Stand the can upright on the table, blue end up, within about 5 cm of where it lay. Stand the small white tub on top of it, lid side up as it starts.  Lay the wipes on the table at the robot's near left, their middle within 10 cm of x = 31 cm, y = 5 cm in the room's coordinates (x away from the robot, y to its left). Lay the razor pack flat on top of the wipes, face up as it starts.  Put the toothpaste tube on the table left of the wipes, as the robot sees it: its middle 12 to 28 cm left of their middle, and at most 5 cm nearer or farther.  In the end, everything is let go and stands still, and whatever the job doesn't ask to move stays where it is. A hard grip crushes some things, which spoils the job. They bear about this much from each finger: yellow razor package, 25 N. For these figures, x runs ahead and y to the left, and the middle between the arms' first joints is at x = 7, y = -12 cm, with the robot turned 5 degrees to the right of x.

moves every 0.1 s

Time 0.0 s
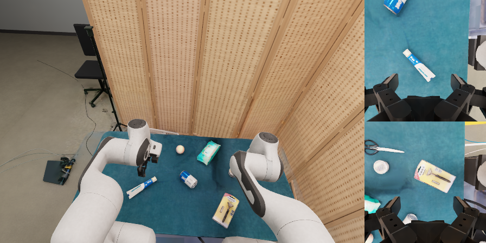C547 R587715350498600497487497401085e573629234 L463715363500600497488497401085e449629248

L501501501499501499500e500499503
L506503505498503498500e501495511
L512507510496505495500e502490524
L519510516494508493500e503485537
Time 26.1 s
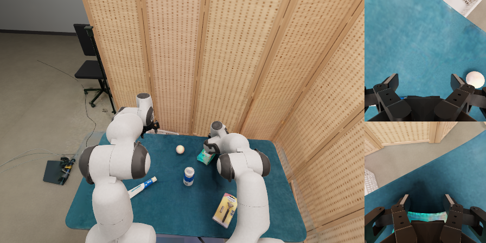C547 R581787463519593531585500447055e574670345 L456737435500600500586501551085e453632323

R497501497
hold
hold
hold
R501500493500504500500
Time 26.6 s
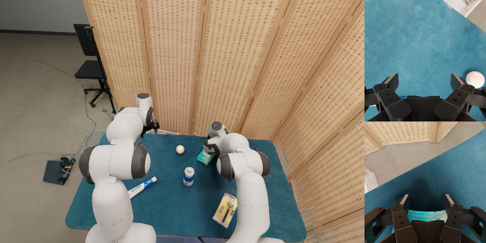C547 R580787462519593531585501447055e573669344 L456737435500600500586501551085e453632323

R502501486499507500500
R502501474497512501500
R502501468496516502500
R499500464495517503500
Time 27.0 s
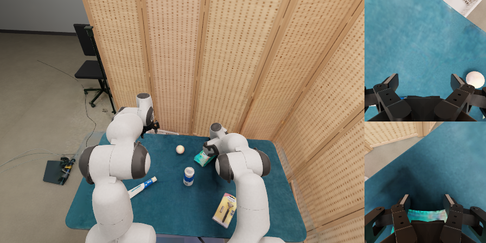C547 R581787452522595524573500431055e571664342 L456737435500600500586501551085e453632323

R495500464495517504500
R490501466496515505500
R488501467496514504500
R483501469496512505500
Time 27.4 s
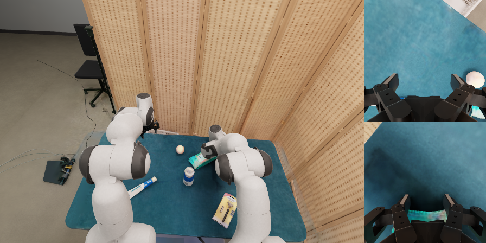C547 R578788440520597515557500418055e569658338 L456737435500600500586501551085e453632323

R480501471496510505500
R476501475496508506500
R475501478496506506500
R470501482496502507500
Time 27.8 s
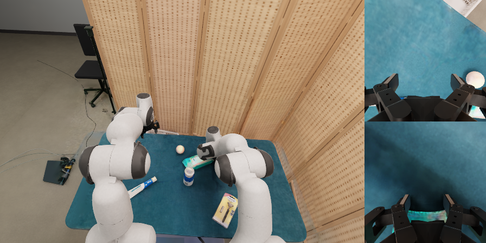C547 R568788430514599507547500412055e567654335 L456737435500600500586501551085e453632323

R467501484496500507500
R467501488496497507500
R467500491496494507500
R467500494496492506500
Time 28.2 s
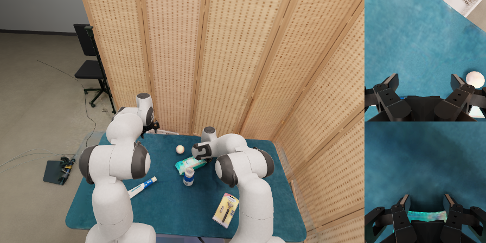C547 R553788425503600502552500414055e567653334 L456737435500600500586501551085e453632323

R467500495496492505500
R466501496498490503500
R465501496500489501500
R467501495500488500500
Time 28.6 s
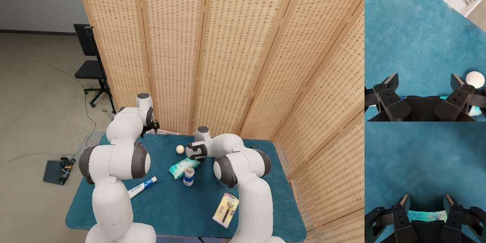C547 R539788424500600500564500423055e565654334 L456737435500600500586501551085e453632323

R466501495500488500500
R467501495500487500500
R468501495500486500500
R466501493499485500500
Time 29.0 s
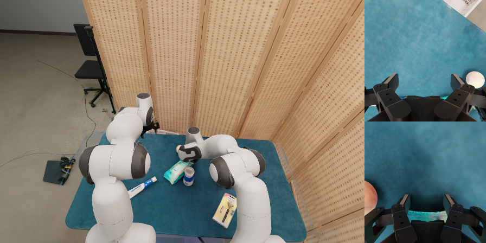C547 R525788422500600500579500438055e561655334 L456737435500600500586501551085e453632323

R467501493499485500500
R469500492500485500500
R470501490500484500500
R470501488500483500500
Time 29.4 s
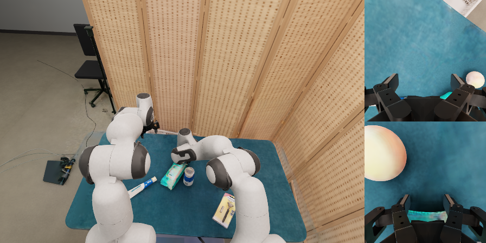C547 R512788418500600500591500458055e557656334 L456737435500600500586501551085e453632323

R469501488500483500500
R471500485500484500500
R472500483500484500500
R476501479499486500500
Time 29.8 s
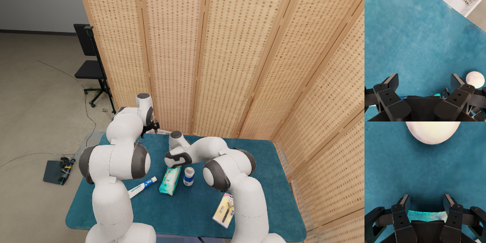C547 R499788412500600500598500481055e554656333 L456737435500600500586501551085e453632323

R479501476499488500500
R485500471500491500500
R488499469501493500500
R494499467500497500500
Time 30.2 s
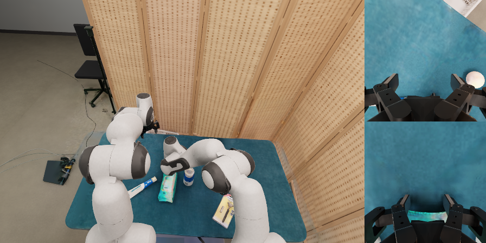C547 R492788400500600499600500494055e552653330 L456737435500600500586501551085e453632323

R497500467
R503500467500504500500
R507499466501508500500
R511499466501511500500
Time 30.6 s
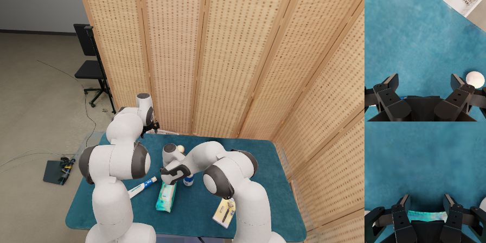C547 R493788387500600499599500486055e552647325 L456737435500600500586501551085e453632323

R512499468501513500500
R510500474500511500500
R508500480500509500500
R504500489500506500500
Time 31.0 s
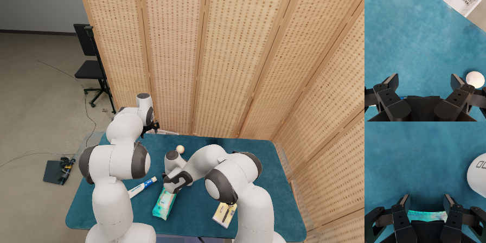C547 R497788377500600499596500471055e552642319 L456737435500600500586501551085e453632323

R503500493500504500500
R501494499
R501488502
R501469503500500500530
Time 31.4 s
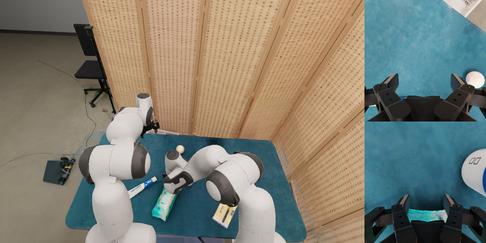C547 R497786376500600500595500468055e552641318 L456737435500600500586501551085e453632323

R501454500500500500530
R501446498500499500527
R501449497499499500517
R500454498499500501508
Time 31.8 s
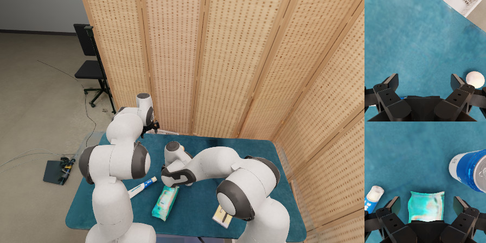C547 R498766377500600500595500469085e558632306 L456737435500600500586501551085e453632323

R500453500
R500471499
R499492498
R499507500
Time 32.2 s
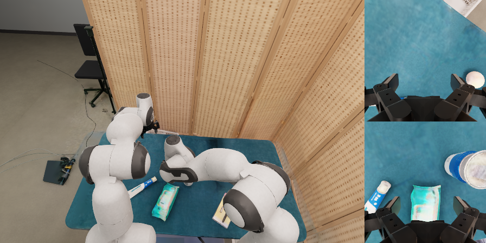C547 R498753376500600500595500469085e561628298 L456737435500600500586501551085e453632323

R499505502
R500498502
hold
hold
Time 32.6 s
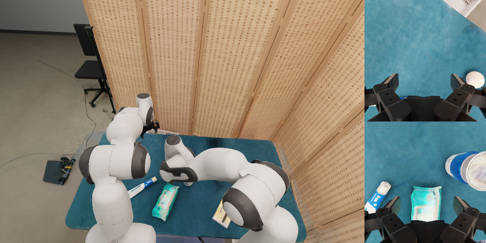C547 R498754377500600500595500469085e561628299 L456737435500600500586501551085e453632323

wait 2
R506498504500502499500e502499500
R526493514500506499500e507497496
R555486526501512498500e516493490
R584478533501518497500e523490482
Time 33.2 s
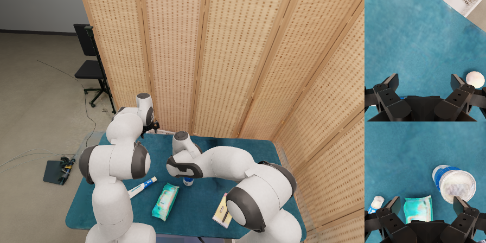C547 R513751384502600500590498456085e565626296 L456737435500600500586501551085e453632323

R605473530501522497500e525489475
R620469522501526497500e524489468
R632468508501530498500e521490461
R637467489500532498500e515492456
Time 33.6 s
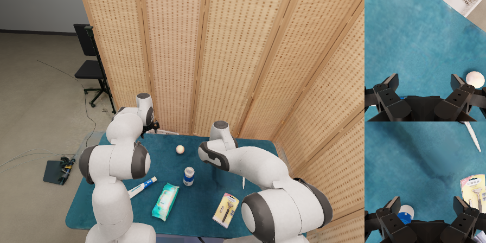C547 R567738389507600500564496423085e573622283 L456737435500600500586501551085e453632323

R635468471500533499500e506494453
R626469453500534500500e497497452
R613472439501534501500e489501453
R596475429501532502500e481504457
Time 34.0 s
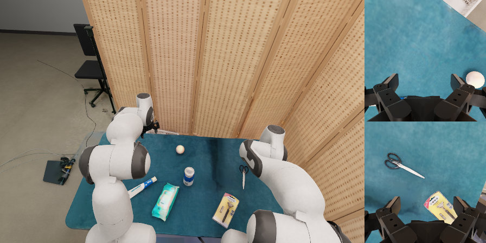C547 R613727370506600497523496403085e573621266 L456737435500600500586501551085e453632323

R577479426502529503500e475506463
R559484428502526503500e472508470
R542488435502523503500e472509477
R527491446502518502500e474508484
